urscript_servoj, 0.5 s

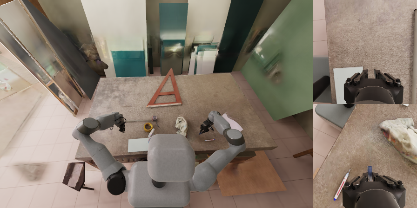R joints 31 34 -99 59 11 33 -60, 495 -470 72, -7 12 -99, 84 54 0, 14. L joints 122 51 -48 -85 132 -10 -44, 491 352 136, 0 0 -100, 100 2 0, 21. Camera -91 5 1337, 62 0 -79, -1 -100 -1
servoj([0.5427, 0.5859, -1.7350, 1.0274, 0.1968, 0.5836, -1.0419]) # right
rq_move(216) # right
servoj([2.1346, 0.8906, -0.8445, -1.4779, 2.3000, -0.1809, -0.7684]) # left
rq_move(196) # left

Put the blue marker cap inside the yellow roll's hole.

servoj([0.5767, 0.5916, -1.7181, 1.0799, 0.2613, 0.5059, -1.0908]) # right
rq_move(255) # right
